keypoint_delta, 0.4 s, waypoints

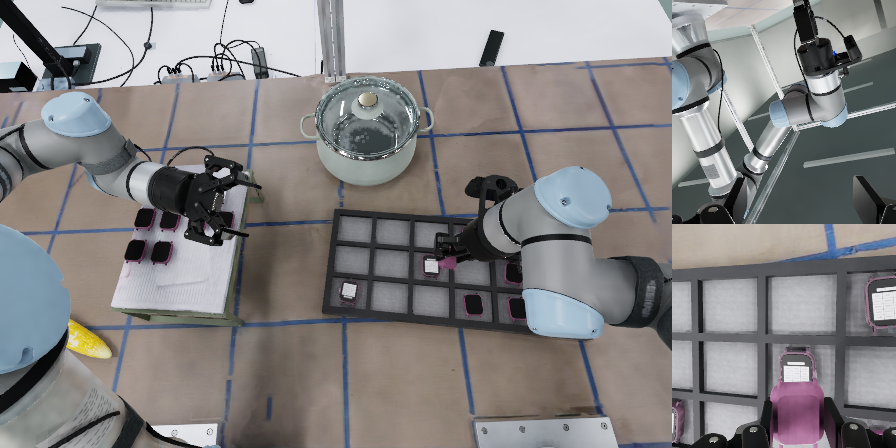R 187 692 237, -24 96 11, 97 25 -7, 38. L -161 513 256, 93 -14 -34, 27 -37 89, 75. Camera 813, -5 91 41, 100 5 0

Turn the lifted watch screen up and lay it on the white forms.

R405430479420416534364441549 L500500500499502496501498504
